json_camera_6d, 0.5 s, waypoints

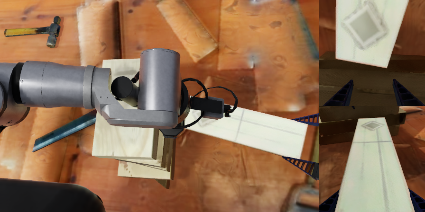R 308 77 752, -79 -14 59, 32 -93 21, 89. L 42 22 788, 20 17 96, -9 98 -15, 56. Camera 891, -22 -28 -94
{"right": {"position": [0.308, 0.077, 0.752], "rotation": [-0.520, -0.351, -0.779, 0.317, -0.926, 0.205], "gripper": 0.089}, "left": {"position": [0.042, 0.022, 0.788], "rotation": [0.975, 0.055, -0.214, -0.089, 0.984, -0.154], "gripper": 0.056}}

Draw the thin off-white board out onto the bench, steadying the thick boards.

{"right": {"position": [0.310, 0.078, 0.752], "rotation": [-0.517, -0.350, -0.781, 0.316, -0.926, 0.205], "gripper": 0.048}, "left": {"position": [0.047, 0.022, 0.785], "rotation": [0.973, 0.050, -0.227, -0.087, 0.984, -0.153], "gripper": 0.055}}
